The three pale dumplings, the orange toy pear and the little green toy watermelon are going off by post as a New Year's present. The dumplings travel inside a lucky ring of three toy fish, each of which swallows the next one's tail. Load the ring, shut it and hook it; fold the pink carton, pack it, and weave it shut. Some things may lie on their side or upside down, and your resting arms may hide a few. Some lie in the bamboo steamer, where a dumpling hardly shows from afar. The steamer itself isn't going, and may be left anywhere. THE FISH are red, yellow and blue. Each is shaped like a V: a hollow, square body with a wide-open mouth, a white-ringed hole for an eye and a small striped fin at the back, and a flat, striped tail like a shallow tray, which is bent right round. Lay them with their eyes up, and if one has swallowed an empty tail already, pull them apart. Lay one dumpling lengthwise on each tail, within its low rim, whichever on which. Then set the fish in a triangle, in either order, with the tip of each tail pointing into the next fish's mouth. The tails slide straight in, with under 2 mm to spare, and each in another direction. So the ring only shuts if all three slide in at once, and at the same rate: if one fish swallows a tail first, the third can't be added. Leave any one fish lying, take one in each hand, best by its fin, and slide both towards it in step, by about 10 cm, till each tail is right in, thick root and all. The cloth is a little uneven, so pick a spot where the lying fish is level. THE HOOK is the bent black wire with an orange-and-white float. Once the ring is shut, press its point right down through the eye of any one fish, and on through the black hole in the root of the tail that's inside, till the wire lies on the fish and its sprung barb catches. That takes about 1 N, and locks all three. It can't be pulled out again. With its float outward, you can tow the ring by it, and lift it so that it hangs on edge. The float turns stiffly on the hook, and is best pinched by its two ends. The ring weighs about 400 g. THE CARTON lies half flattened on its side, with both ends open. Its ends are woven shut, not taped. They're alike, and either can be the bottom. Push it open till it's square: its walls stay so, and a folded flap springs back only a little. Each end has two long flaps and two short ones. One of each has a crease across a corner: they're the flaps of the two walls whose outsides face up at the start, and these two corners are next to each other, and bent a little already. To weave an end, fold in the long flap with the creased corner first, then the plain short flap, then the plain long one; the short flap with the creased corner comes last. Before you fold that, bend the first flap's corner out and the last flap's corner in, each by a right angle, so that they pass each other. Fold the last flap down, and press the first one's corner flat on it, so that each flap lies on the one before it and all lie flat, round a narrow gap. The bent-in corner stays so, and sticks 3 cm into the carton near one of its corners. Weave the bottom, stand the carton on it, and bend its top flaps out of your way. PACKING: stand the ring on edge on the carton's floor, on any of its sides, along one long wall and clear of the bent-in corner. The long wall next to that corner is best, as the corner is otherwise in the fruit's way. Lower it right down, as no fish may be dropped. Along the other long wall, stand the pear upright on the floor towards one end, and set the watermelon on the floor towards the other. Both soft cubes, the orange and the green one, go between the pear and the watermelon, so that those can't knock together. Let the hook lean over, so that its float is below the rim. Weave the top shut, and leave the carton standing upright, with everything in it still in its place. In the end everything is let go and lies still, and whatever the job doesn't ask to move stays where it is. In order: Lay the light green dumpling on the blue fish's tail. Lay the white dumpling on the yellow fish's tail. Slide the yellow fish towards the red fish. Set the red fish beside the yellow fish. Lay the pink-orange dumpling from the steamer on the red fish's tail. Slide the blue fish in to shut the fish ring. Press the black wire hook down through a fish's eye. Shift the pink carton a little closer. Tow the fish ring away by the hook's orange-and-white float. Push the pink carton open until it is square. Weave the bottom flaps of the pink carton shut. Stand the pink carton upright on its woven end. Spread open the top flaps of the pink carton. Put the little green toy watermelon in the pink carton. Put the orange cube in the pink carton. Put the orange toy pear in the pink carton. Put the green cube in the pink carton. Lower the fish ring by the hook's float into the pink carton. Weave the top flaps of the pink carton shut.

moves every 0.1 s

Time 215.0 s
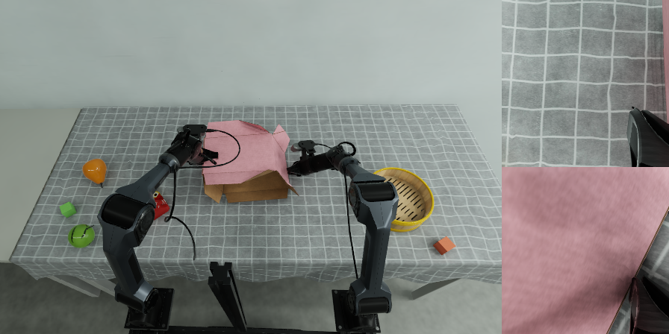C556 R533735403442576531579542545000 L453711399496592540600504502000

R498498493514487511500 L527493498
R498498493509490508500 L523495499501501497500
R498498492508490509500 L522496499501501497500
R498497492508490509500 L521496499
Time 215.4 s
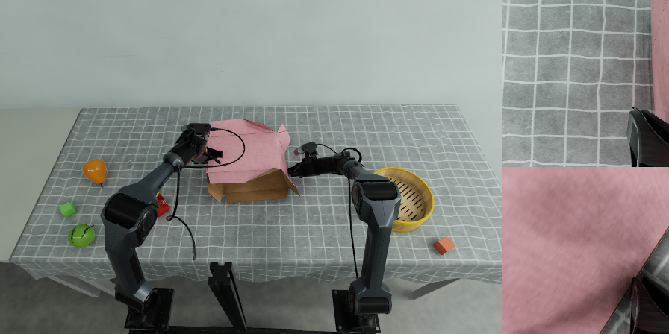C556 R533735404434567535571540558000 L457709399496591540600504502000

R498497491509489509500 L522496499
R498497491506491507500 L522496498
R498497491502494505500 L523496498
R498498491500496503500 L523496498
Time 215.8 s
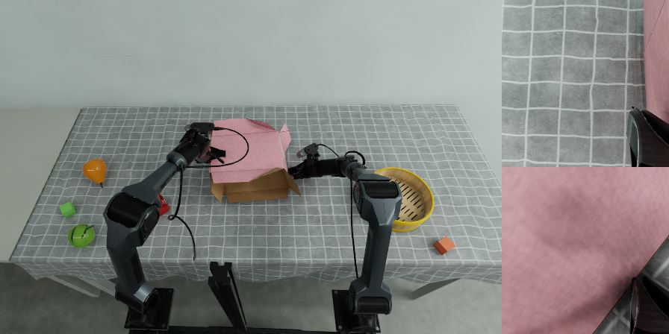C556 R533735404429561535566539564000 L459709399496591540600504502000

R498498491499496502500 L521497499
R498498491499496502500 L517498498
R498498491499496502500 L515499498
R498498491499496503500 L514499498
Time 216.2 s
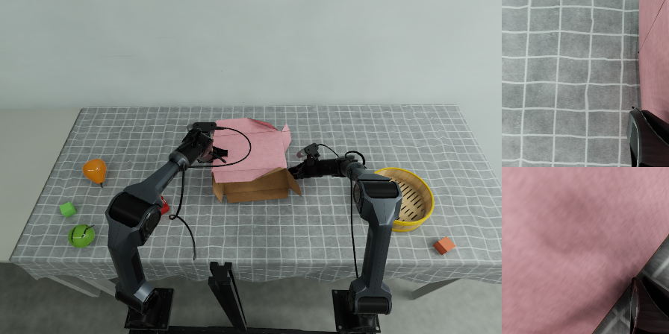C556 R533735404429561535566539564000 L461708399496591540600504502000

R498498491499496503500 L514499498
R497498491499496502500 L514499498
R498498491499496502500 L514499498
R498497491499497502500 L512499499
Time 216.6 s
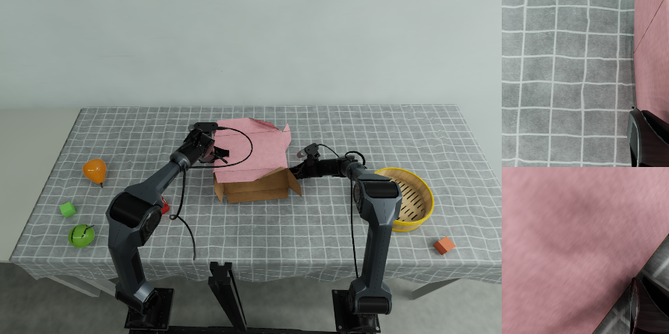C556 R533735404429561535566539564000 L462708399496591541600503501000

R497498491499497502500 L508499499
R498498491499497502500 L504499500
R498498491499496502500 L503500501
R498498491499496502500 L503500501
R497498491499497502500 L503500501
R498498491499497502500 L503500501
R498498491499496502500 L503500501
R498498491499496502500 L502500500
R498498491499497502500
R498498491499497502500
R498498491499496502500
R498498491499496502500
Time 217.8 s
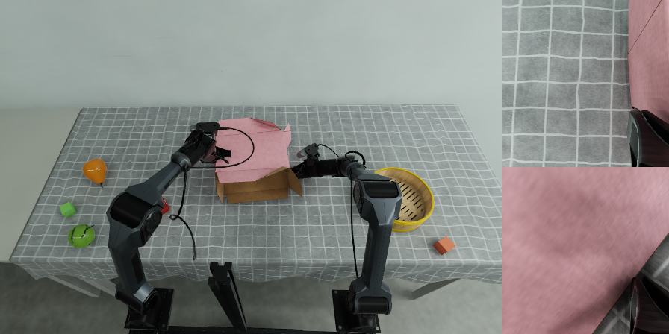C556 R533735404429561535566539564000 L464708399497591541600502501000

R498498491499497502500
R498498491499497502500
R497498491499496502500
R498498491499496502500
R498498491499497502500 L503500500
R498498491499497502500 L506500500
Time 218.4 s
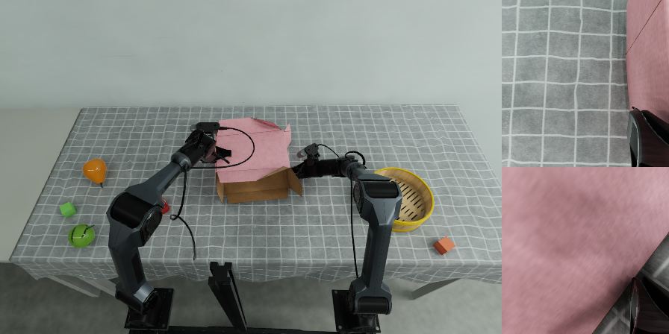C556 R533735404429561535566539564000 L464708399498591541600502501000

R498498491499496502500 L508500501
R498498491499496502500 L506500501
R498498491499497502500 L502501501
R498498491499497502500
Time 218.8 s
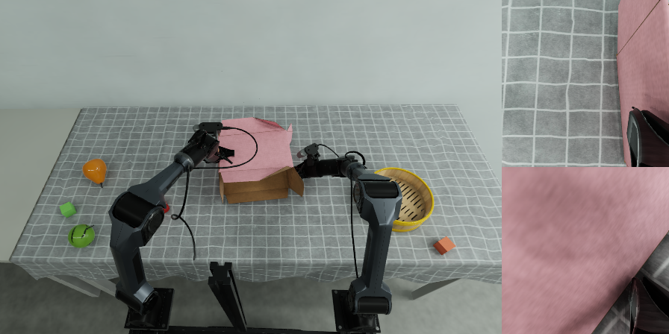C556 R533735404429561535566539564000 L467708399499591542600501501000

R498498491499496502500 L498501500
R498498491499496502500 L498501500
R498498491499497502500 L498501500
R498498491499497502500 L498501500
R498498491499496502500 L498501500
R498498491499496502500 L498500500
R498498491499497502500 L498500500
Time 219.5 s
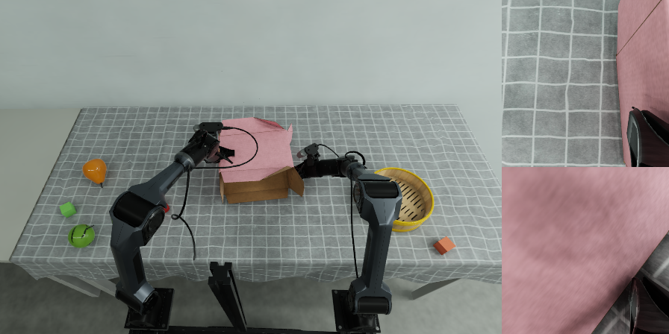C556 R533735404429561535566539564000 L467708399499591541600501501000

R498498491499497502500 L498500499
R498498491499497502500 L498500499
R498498491499497502500 L498500499
R498498491499496502500 L498500499
